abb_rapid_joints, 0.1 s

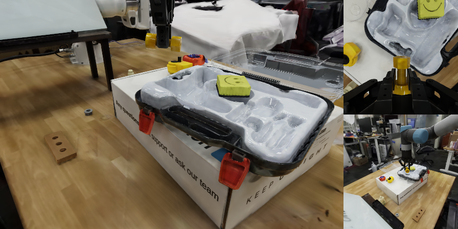R joints -204 -80 105 -114 -90 34, 538 -92 243, -1 0 -100, -85 -53 1, 20. Camera 208 -388 331, 66 56 -51, 64 -77 -1
MoveAbsJ [-204.0,-79.6,104.6,-114.3,-89.9,33.8], vmax, fine, tool0;
g_MoveTo 19.7;

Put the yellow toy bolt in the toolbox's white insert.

MoveAbsJ [-204.1,-80.3,104.0,-113.4,-90.2,33.1], vmax, fine, tool0;
g_MoveTo 0.0;
